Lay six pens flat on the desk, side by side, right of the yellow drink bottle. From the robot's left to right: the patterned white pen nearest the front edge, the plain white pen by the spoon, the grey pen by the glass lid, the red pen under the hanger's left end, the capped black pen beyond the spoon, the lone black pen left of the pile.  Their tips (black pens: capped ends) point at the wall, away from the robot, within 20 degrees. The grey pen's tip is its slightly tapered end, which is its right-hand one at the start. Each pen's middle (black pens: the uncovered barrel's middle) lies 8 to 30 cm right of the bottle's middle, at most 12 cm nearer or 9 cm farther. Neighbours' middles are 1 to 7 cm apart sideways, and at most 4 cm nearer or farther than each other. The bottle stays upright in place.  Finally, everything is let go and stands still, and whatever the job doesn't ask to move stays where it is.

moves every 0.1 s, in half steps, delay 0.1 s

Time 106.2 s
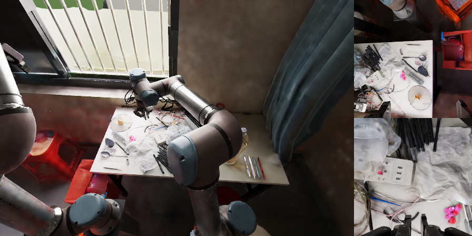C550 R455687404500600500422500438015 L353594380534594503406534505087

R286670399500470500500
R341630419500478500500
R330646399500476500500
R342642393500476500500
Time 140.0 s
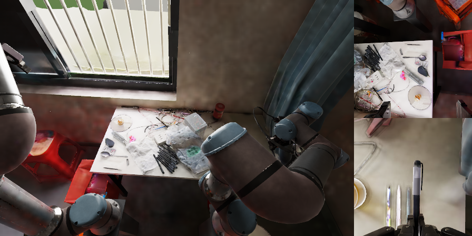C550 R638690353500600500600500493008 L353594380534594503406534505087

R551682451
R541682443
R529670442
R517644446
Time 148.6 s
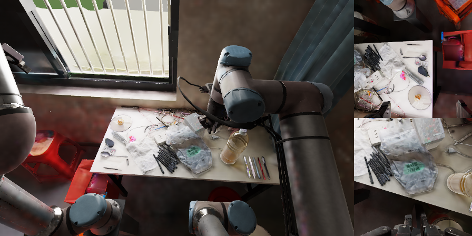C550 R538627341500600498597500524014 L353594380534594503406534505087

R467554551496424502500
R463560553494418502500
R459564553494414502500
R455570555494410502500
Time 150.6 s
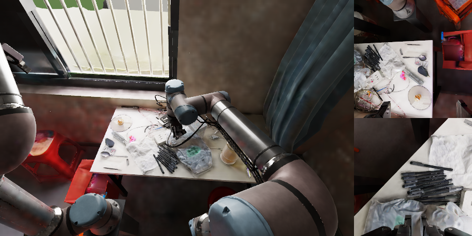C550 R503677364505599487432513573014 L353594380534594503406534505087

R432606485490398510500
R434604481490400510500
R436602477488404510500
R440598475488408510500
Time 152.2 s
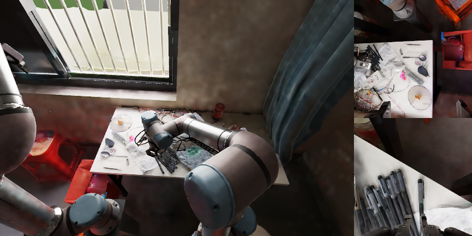C550 R480715353511598483411501454014 L353594380534594503406534505087

R494516492498488502500
R498510494498492500500
R500506496
R500504496
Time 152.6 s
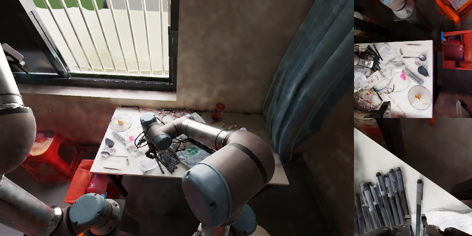C550 R479717352511598482415500448014 L353594380534594503406534505087

hold
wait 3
R502510490500502500500
R500518482500506500500
R500526474500508500500
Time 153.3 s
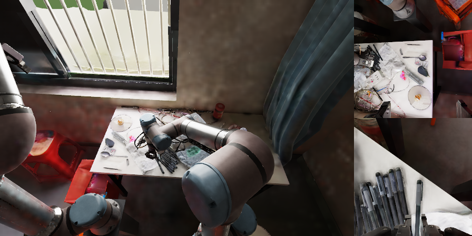C550 R479718351511598482415500447014 L353594380534594503406534505087

R498524476500508502500
R498530482
R500536488
R500542494
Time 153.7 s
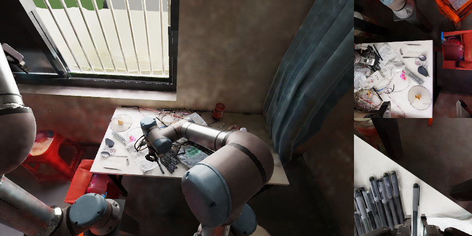C550 R479721349511598482414500450014 L353594380534594503406534505087

R500546496
R500548498
R500550500
R500540500
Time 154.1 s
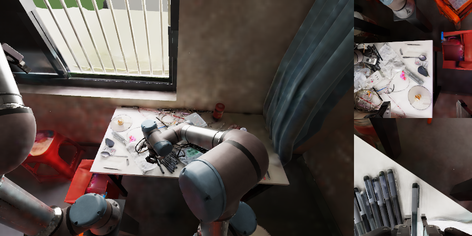C550 R479726348510598482413500450014 L353594380534594503406534505087

R500532500
R500524500
R500516500
R500510500
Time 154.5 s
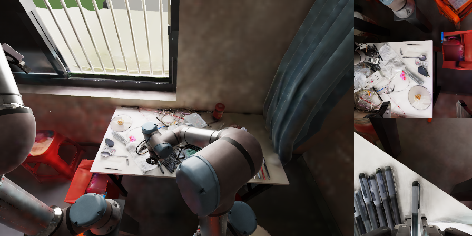C550 R479730348510598482413500450014 L353594380534594503406534505087

R498506500500500500486
R498504500500500500486
R498502500500500500486
hold
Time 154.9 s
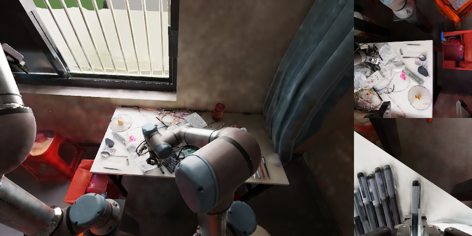C550 R479731348510598482413500450011 L353594380534594503406534505087

R500500500500500500493
R500498500500500500493
R500498502500500500493
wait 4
R500478500
R500458500
R500422500
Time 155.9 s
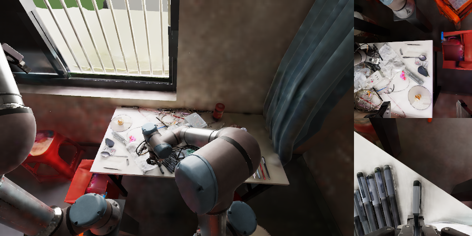C550 R479731348511598481413500450007 L353594380534594503406534505087

R500394502
R500362500
R500340500
R502324500
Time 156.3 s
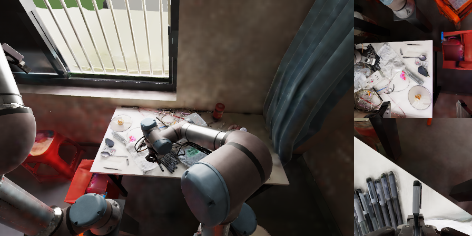C550 R479720348511598481413500450007 L353594380534594503406534505087

R504314498
R504356498
R510354496
R514350496
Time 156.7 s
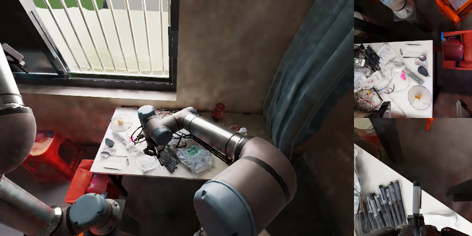C550 R479700348511598481413500450007 L353594380534594503406534505087

R526336494
R536324489
R532362491
R546364487
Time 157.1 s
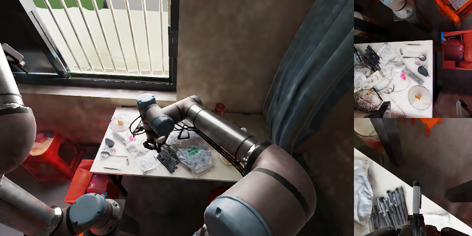C550 R482681347510598481413500450007 L353594380534594503406534505087

R558364483
R572370479
R582374477
R580396477
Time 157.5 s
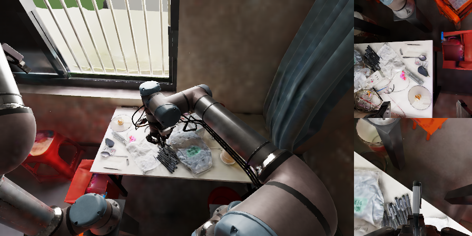C550 R488665346510598481413500450007 L353594380534594503406534505087

R576414479
R554442483
R536464489
R520480494
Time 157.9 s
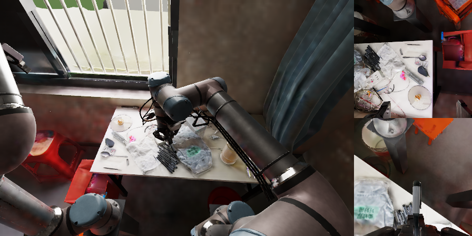C550 R496655343510598481413500450007 L353594380534594503406534505087

R510490496
R506494498
R502496500
hold
